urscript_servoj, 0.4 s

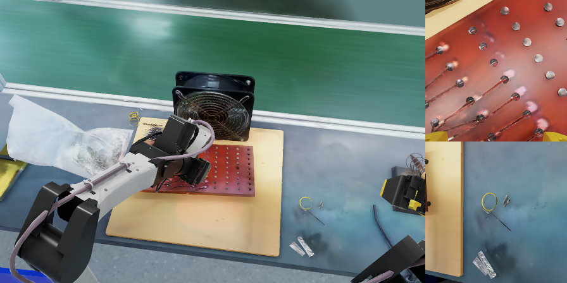R joints -49 99 96 -90 -40 -42, 279 -385 226, 47 46 -76, 0 -86 -52, 94. L joints -22 94 60 -23 2 4, 378 72 98, 51 -24 -83, -45 -89 -2, 47. Camera -116 -44 968, 54 7 -84, 13 -99 0
servoj([-0.8570, 1.7349, 1.6760, -1.5652, -0.7054, -0.7294]) # right
rq_move(0) # right
servoj([-0.3911, 1.6389, 1.0519, -0.3940, 0.0361, 0.0763]) # left
rq_move(127) # left

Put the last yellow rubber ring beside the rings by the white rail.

servoj([-0.5410, 1.6939, 1.1525, -0.4236, -0.0206, -0.0152]) # left
rq_move(126) # left
